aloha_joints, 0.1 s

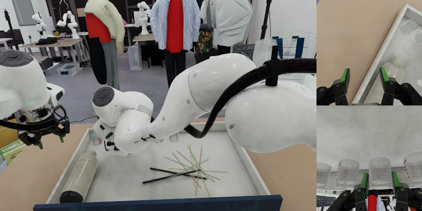R joints 32 48 19 -73 -58 134 -99, 655 128 49, 60 -1 -80, 2 100 0, 41. L joints -50 -29 34 -147 47 131 -76, 469 341 158, 37 20 -91, 49 -87 0, 55. Camera -97 -48 556, 89 4 -45, 1 -100 -7
[-0.873, -0.500, 0.602, -2.564, 0.818, 2.288, -1.319, 0.67, 0.554, 0.844, 0.335, -1.273, -1.006, 2.339, -1.735, 0.50]

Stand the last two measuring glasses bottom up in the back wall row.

[-0.873, -0.500, 0.602, -2.564, 0.818, 2.288, -1.319, 0.67, 0.560, 0.846, 0.328, -1.275, -1.017, 2.345, -1.722, 0.68]
